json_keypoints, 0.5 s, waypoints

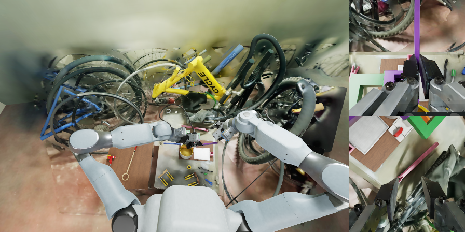R 459 -171 261, 22 32 -92, 63 67 39, 32. L 376 -109 233, -2 -78 -63, -100 2 0, 5. Camera 79 34 1187, 46 3 -89, 5 -100 -1
{"right": {"points": [432.7, -209.5, 371.7, 443.0, -188.4, 251.2, 475.7, -153.6, 271.2]}, "left": {"points": [378.3, -16.0, 308.6, 364.1, -109.2, 233.3, 388.8, -109.7, 233.4]}}

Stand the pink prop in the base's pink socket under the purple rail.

{"right": {"points": [467.8, -224.3, 327.5, 489.2, -209.3, 206.3, 508.9, -156.2, 232.4]}, "left": {"points": [378.3, -15.8, 308.8, 366.7, -109.1, 233.5, 386.7, -109.5, 233.6]}}
